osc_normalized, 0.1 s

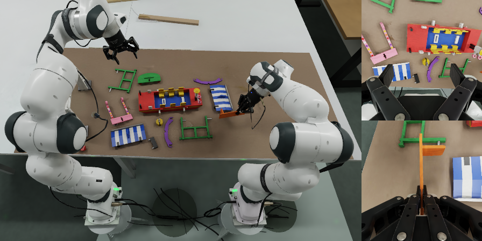R 398 -335 94, -26 48 -84, 96 19 -18, 6. L 528 232 345, -3 -22 -97, 22 -95 21, 88. Camera -189 -7 1126, 46 -1 -89, 0 -100 2

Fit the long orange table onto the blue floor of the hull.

[0.003, 0.048, 0.036, -0.004, 0.038, -0.053, 0.99, -0.034, -0.076, -0.005, -0.045, -0.010, 0.043, -0.82]
